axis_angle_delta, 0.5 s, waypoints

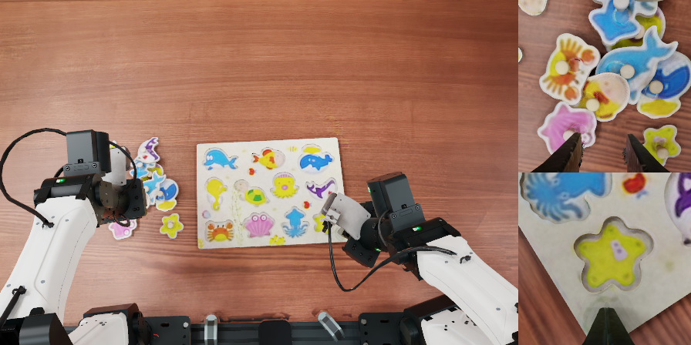R 184 -138 25, 22 38 -90, 86 -52 -1, 0. L 238 267 71, 23 -2 -97, 13 -99 5, 27. Camera 12 19 880, 33 0 -94, -2 -100 -1

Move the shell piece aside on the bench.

right position: -1.2 -0.8 -1.3; rotation: -0.77 0.63 0.00 3.2
left position: -0.5 2.4 -0.9; rotation: -0.57 -0.37 -0.74 2.3; gripper: 2.7
